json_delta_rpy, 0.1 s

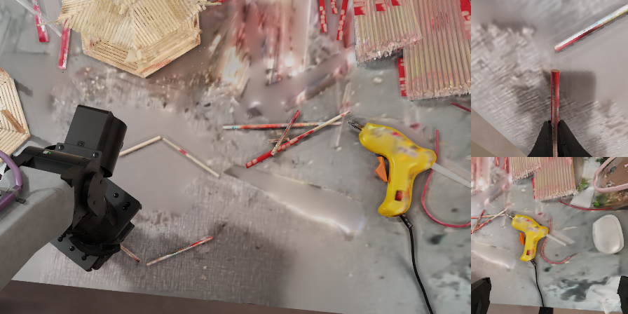R 273 -278 307, 45 1 -89, -2 -100 -3, 90. L 204 184 35, 0 -2 -100, 81 -58 1, 3. Camera 9 -8 867, 35 3 -94, 2 -100 -3

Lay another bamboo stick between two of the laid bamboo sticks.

{"left": {"position": {"x": 0.1, "y": 0.1, "z": -4.7}, "grip": 0.00}}
